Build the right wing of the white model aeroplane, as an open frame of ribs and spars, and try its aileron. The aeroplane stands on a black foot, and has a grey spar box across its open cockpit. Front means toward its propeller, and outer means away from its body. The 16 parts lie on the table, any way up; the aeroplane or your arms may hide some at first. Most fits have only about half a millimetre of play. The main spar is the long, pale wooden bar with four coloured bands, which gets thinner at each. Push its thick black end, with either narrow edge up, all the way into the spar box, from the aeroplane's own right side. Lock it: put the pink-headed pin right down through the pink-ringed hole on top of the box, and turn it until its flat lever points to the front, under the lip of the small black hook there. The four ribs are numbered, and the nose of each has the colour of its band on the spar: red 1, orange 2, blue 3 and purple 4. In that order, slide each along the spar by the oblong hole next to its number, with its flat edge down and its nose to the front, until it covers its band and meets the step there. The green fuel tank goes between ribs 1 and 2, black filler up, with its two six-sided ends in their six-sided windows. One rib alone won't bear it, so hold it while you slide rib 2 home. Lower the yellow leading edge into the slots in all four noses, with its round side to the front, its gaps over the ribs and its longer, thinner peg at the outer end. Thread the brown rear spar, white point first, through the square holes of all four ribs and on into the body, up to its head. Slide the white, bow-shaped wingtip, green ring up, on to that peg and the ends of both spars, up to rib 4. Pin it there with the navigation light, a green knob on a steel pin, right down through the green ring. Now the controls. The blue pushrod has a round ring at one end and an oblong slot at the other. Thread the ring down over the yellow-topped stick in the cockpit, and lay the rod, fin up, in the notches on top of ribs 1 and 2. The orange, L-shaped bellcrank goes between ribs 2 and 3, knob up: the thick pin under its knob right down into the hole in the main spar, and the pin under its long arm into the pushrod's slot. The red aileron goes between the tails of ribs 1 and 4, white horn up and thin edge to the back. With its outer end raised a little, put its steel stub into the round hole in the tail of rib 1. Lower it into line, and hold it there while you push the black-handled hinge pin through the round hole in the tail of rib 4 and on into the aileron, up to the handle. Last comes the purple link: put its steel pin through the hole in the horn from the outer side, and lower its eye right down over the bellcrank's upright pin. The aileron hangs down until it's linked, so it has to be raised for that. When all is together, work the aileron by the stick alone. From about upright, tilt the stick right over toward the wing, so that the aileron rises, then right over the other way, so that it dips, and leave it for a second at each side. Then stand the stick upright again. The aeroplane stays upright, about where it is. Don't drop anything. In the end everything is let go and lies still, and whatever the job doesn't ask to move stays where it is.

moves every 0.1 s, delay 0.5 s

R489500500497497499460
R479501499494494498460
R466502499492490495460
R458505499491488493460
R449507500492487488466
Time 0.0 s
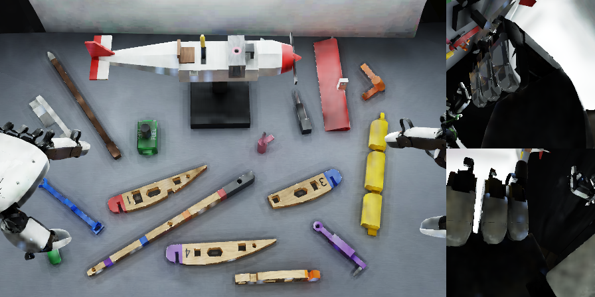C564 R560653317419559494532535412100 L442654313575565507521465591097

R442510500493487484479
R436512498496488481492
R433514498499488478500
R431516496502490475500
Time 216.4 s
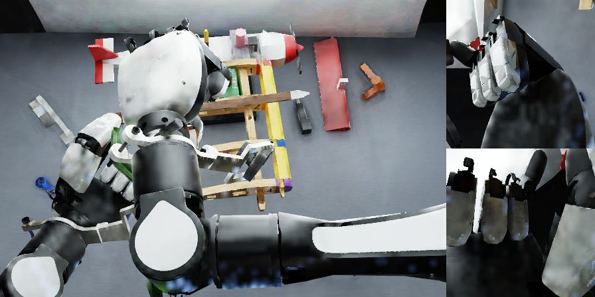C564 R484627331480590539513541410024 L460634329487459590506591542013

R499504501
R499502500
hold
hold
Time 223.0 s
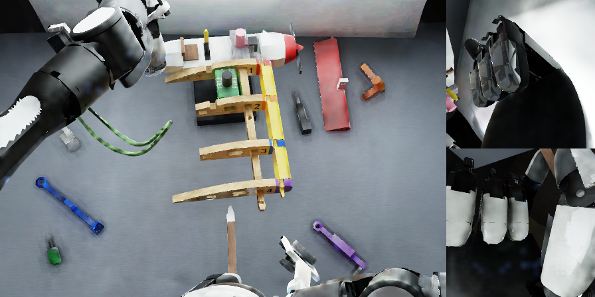C564 R497660271502597476600499506009 L467650370548588505493498600060

R498500499
R498500499
R498500499
hold
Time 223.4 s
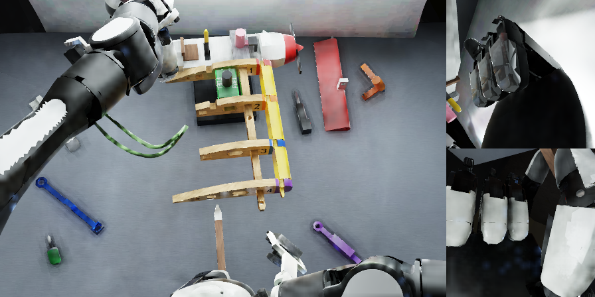C564 R495661273503597475600499510009 L471656372550586506490499600060

hold
hold
hold
hold
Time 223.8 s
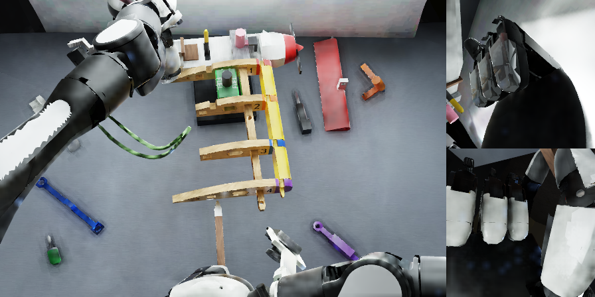C564 R495661274503597475600499509009 L471656372550586505490499600060

R500500501500498501496 L500501499499500500468
R500500501500495501496 L501502499499500500468
L501501499500500499480
L501501500500500499490
L501501500500500500490
L501501500500500500490
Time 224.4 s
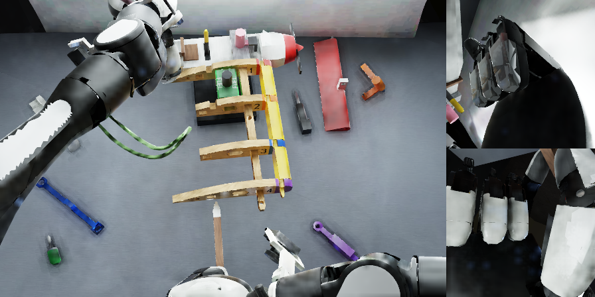C564 R495661273503597475600500510009 L471657372550586505490499600060

hold
hold
R498500502500501500496
R497500504
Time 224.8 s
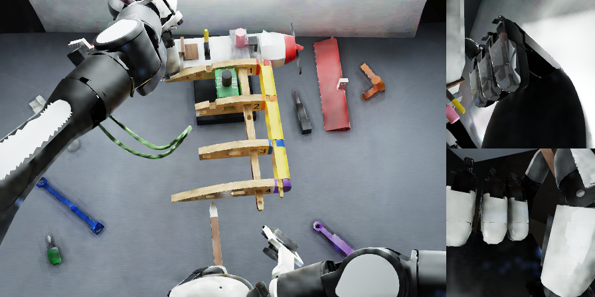C564 R495661274503597475599500514009 L471657371550586505490500600046

R497500503
R498500501
R499500501
hold
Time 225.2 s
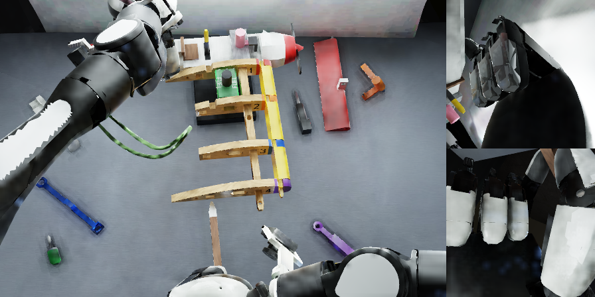C564 R495661274503597475599500514009 L471657371550586505490500600046

R500500503
R500500505
R500500506
R499500506
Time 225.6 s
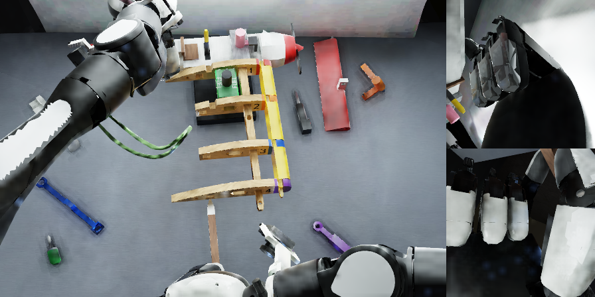C564 R494661274503597475599500513009 L471657371550586505490500600046

R499500505
R499499505
R499499505
R499500506
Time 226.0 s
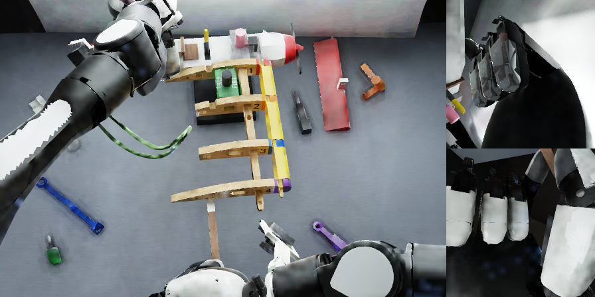C564 R494661276503597475599500513009 L471657371550586505490500600046

R500500504
hold
hold
hold
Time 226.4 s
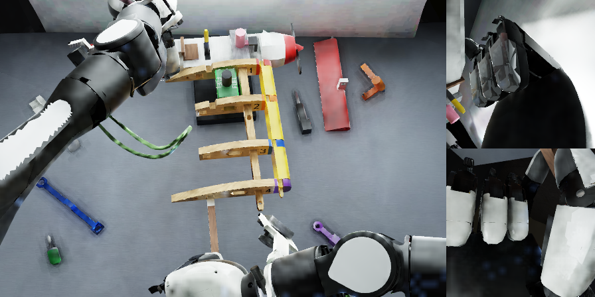C564 R494661278503597475599500513009 L471657371550586505490500600046

R500500506
R499500512
R498500519
R498500524
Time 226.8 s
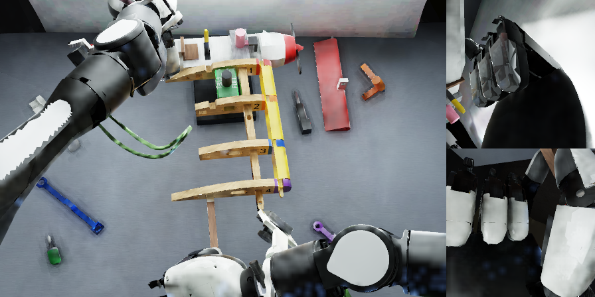C564 R493661279503597475599500513009 L471657371550586505490500600046

R498500524
R498500523
R498500519
R498500516
R498500515
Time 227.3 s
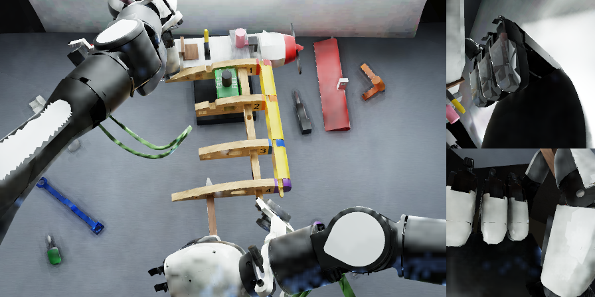C564 R493661284503597475599500514009 L471657371550586505490500600046

R498500516
R498500510
R499501506
R500500505
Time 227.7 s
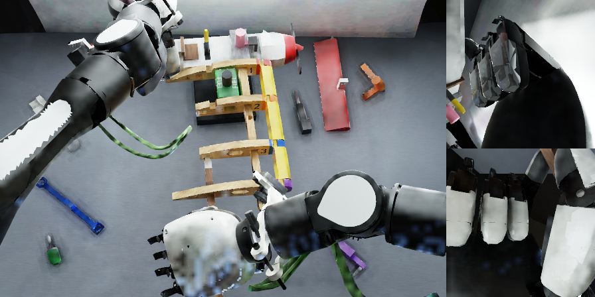C564 R493661292503597475599500513009 L471657371550586505490500600046

R500500505
R500500504
R500500504
R500500504
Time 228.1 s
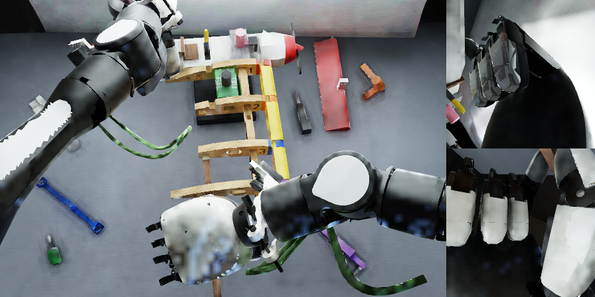C564 R492661295503596473599501514009 L471657371550586505490500600046

R501500503
R501500502
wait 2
R499500507
R498500513500499501496
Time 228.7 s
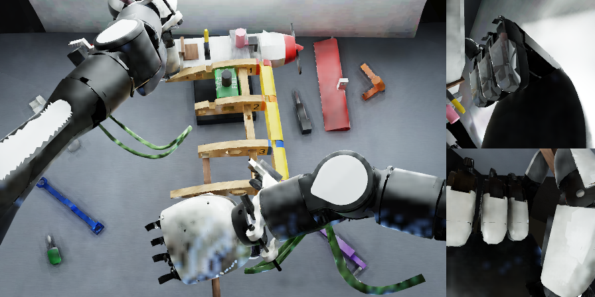C564 R492661295503597474599501514009 L471657371550586505490500600046

R497499517
R497500516
R498500514
R498500512
R498501507
R499501505
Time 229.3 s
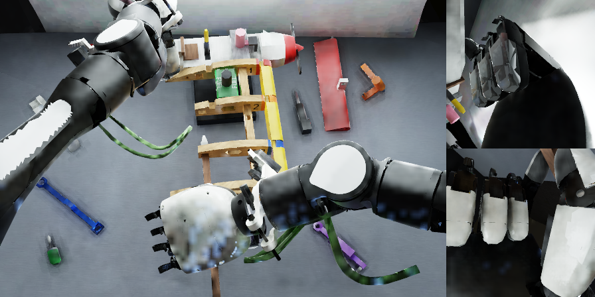C564 R491661300503597476599501514009 L471657371550586505490500600046

hold
hold
hold
hold
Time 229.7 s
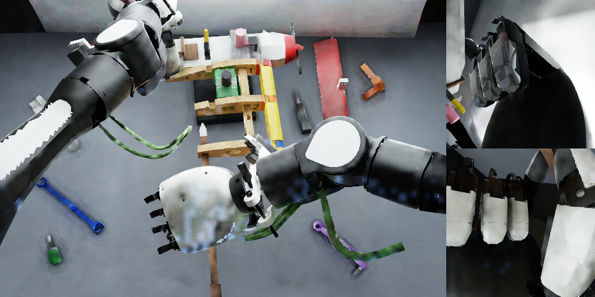C564 R491661304503597474599502515009 L471657371550586505490500600046

R499500500
R499500500499499500496
hold
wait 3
R500500499499500500522
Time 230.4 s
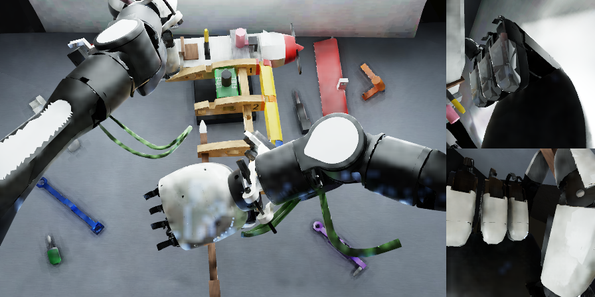C564 R490661305502597474599501515008 L471657372550586505490500600046

R500500499499500500522
R500500499499500500515
R500500497499499500509
R500500497499499500507
R500500498499500500506
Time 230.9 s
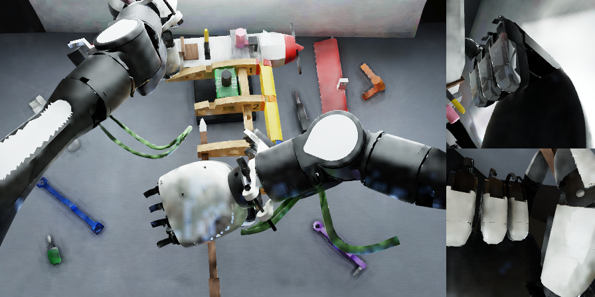C564 R490661306502597474599501515008 L471657372550586505490500600046

R499500499500500500505
R500500499500500500505
R499489499500500500505
R499477499500500500505
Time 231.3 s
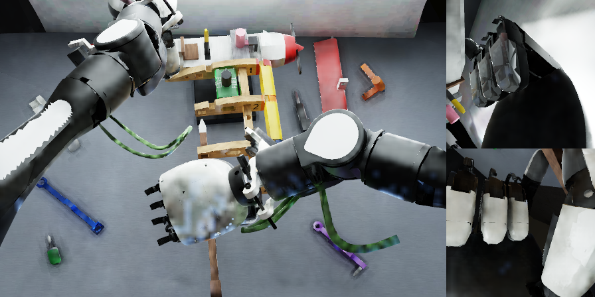C564 R491661306502597474599501515018 L471657372550586505490500600046

R498473498504499501500
R499476497508499502500
R503489487518499504500
R505499477527499506500
R509506465530500505500
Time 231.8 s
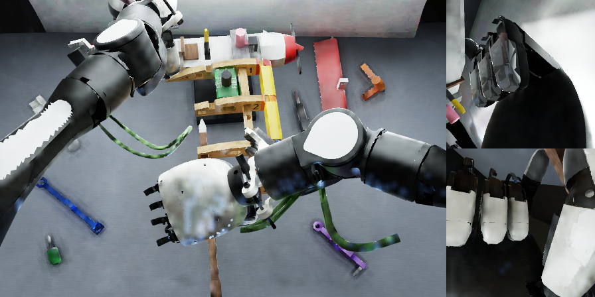C564 R490659306503596473599501514019 L471657372550586505490500600046

R510507461531501504500
R508505461529503503500
R506505459526504503500
R503504464522503503500
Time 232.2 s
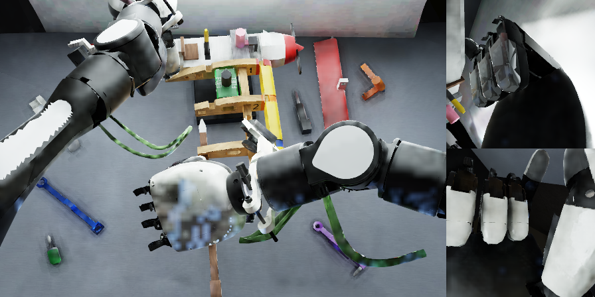C564 R488651306499599488599503516020 L471657372550586505490500600046

R501504467517504502500
R499503473512504502500
R498503478507504502500
R498502483505502501500
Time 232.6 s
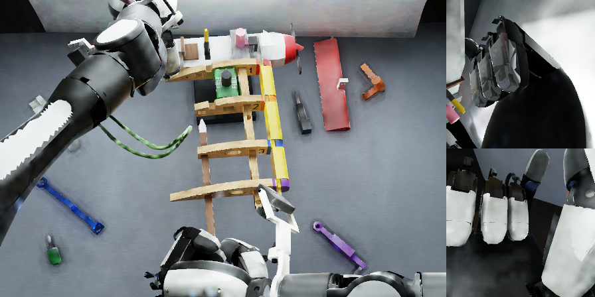C564 R491653292494593537599500517020 L471657372550586505490500600046

R499502486504502501500
R499501491
R498501495
R499499498
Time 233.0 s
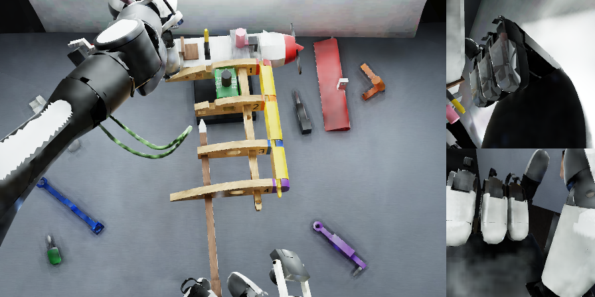C564 R493655282495581559599498511020 L471657372550586505490500600046

hold
hold
R499507504
R500514509501500500500
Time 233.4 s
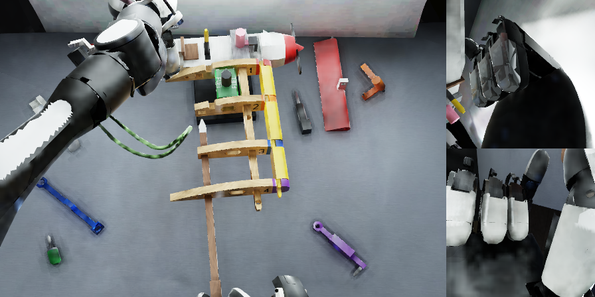C564 R493656278496578563600498509020 L471657372550586505490500600046

R500516510
R501515508502500498500
R499511505
R499509503
R499505502
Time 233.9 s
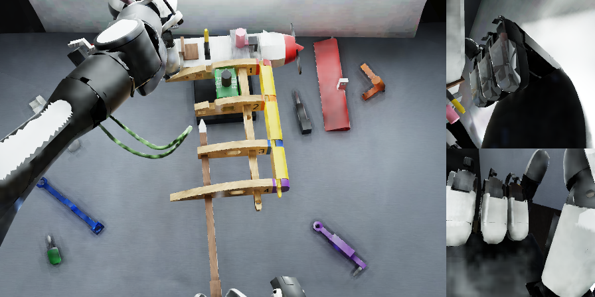C564 R492656279495577563600500509020 L471657372550586505490500600046

R500502501
hold
hold
R501501500500500500478
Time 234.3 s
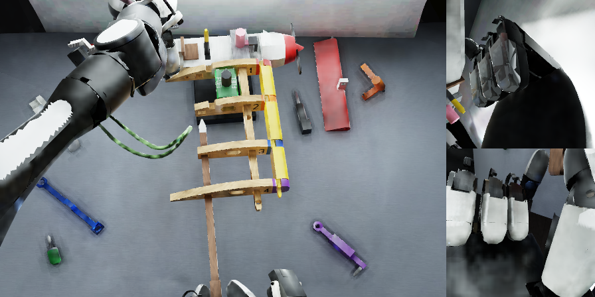C564 R493661282496576565600498508020 L471657372550586505490500600046

R501501500500501500478
R501501500500501500490
R500501500500500500491
R500500500500500500491
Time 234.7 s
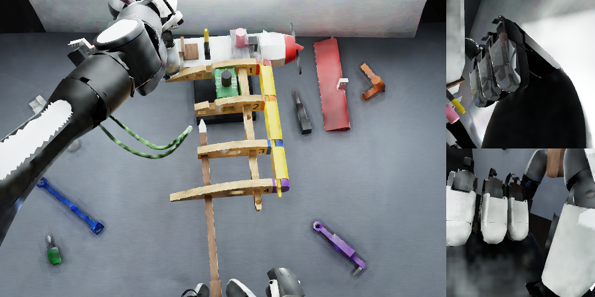C564 R493662282496576565600498509020 L471657372550586505490500600046

R500500500500500500491
hold
R499495501497500501491
R498491501494501503491
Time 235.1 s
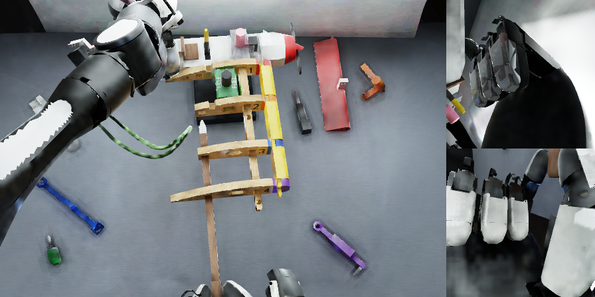C564 R493662282496576565600498509013 L471657372550586505490500600046

R500492505496501502491
R501496509
R501498511
R500498511
R500499512
R500499512
R500498513
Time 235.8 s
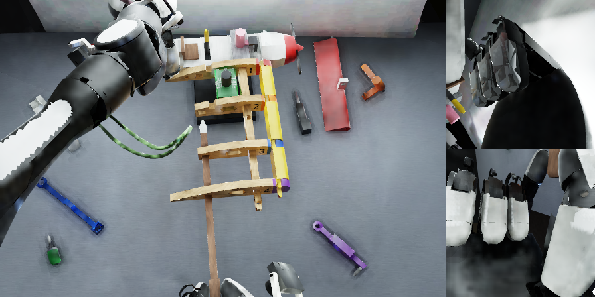C564 R492660283495580560600501508013 L471657372550586505490500600046

R500498514
R500498514
R501498515
R501498511
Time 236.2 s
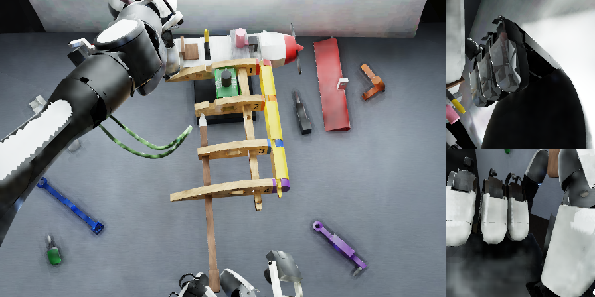C564 R492660285495580560600501508013 L471657372550586505490500600046

R502497509
R502497509503501500492
R502497509503501500492
R503497509503501500492
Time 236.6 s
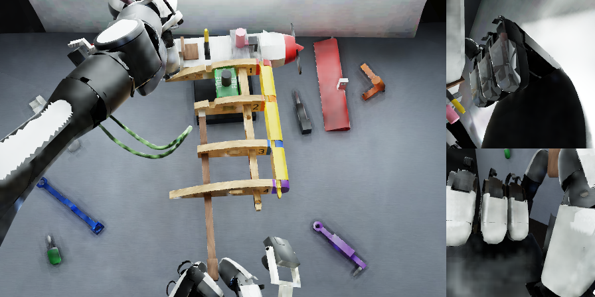C564 R491660289494581559600501509013 L471657372550586505490500600046

R503497508503502500492
R503497508502502500492
R502498507
R501499502
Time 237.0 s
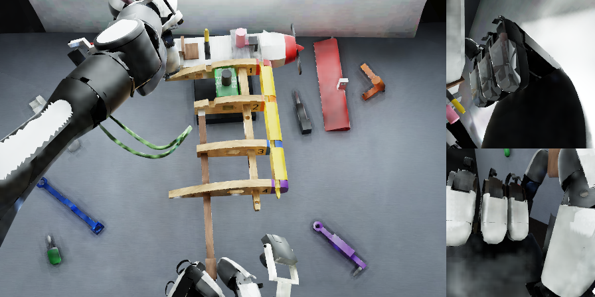C564 R491661289494581558600501510013 L471657372550586505491499600046

R500502496
R500502496
R499501496
R499501497
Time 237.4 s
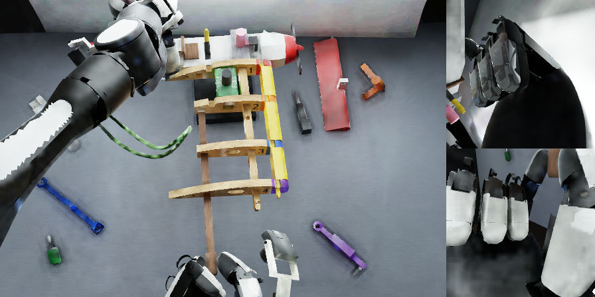C564 R491660292494579561600501509013 L471657372550586505491499600046

R500501498
R500501498
hold
R499500507
R499499516
R499498522
R499498526
R501496529504502499492
R504494533506503499492
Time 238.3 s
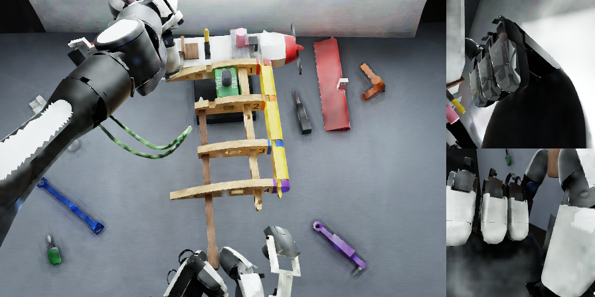C564 R491659293494579561600501508013 L471657372550586505491499600046

R506493531506504500492 L497500499
R508492529507505500492 L498500498
R509492527507505500492 L499501498
R509492526507505501492 L499501498
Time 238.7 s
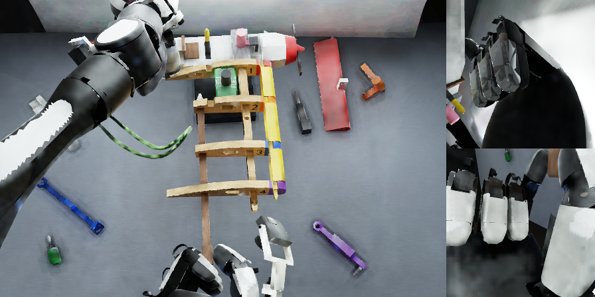C564 R489661294492583555599501512013 L471657372550587505492499600046

R509492525507505501492 L499501498
R508492524506505500492 L499501498
R508492523506505500492 L500501498
R508492522506505501492 L500501498
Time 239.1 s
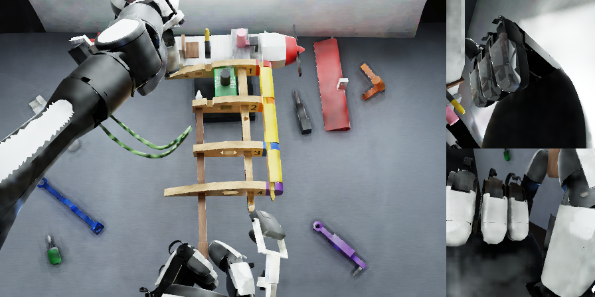C564 R488662295492583555599501513013 L471656373549587506492498600046

R507494517504504501492
R502499505
hold
R500501498
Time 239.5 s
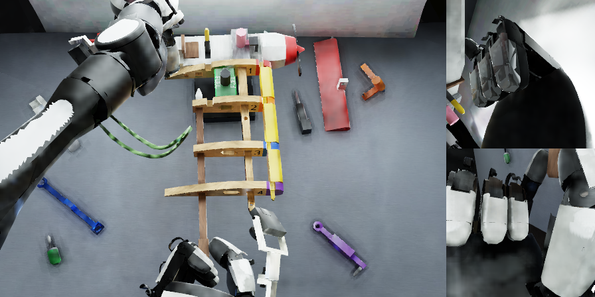C564 R488661297493582556599500512013 L471657372549587506491498600046

R500501498
hold
hold
hold
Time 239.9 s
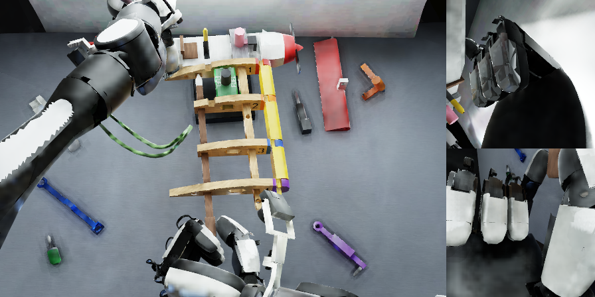C564 R491659303495579561600501508013 L471657372550586506489499599046

R498500503
R497500507
R497500510
R498499514
R500499517
R501498521
R502497523503501500492
R504496525504502500492
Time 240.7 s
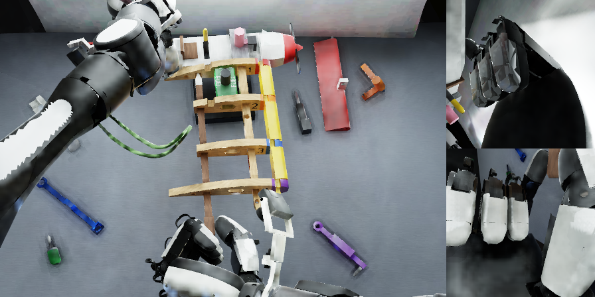C564 R490659303494580560600501508013 L471657372550586506489499599046

R506494526505503499492 L498500499499498499490
R507494525505504500492 L499501498499497498490
R506496518504503500492 L500501499499498498490
R503499507
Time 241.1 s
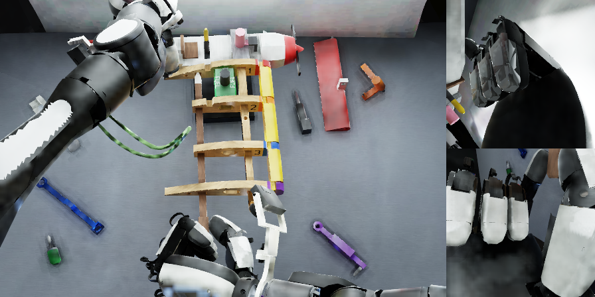C564 R488661304492582556599502511013 L471657372549587505492498600046

R503498507
R503498507
R503498507
R503498507
